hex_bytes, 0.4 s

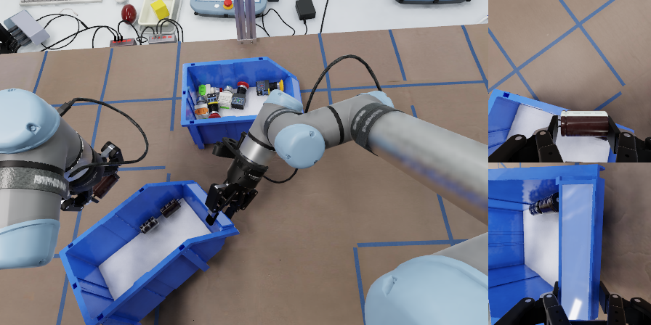R -105 720 183, -51 58 -63, 59 77 24, 52. L -321 582 219, -16 98 11, 57 0 82, 58. Camera 814, -6 91 41, 100 6 0

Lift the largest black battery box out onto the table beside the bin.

7B290D8AB842903688E04C7E5819F390C932472CD9
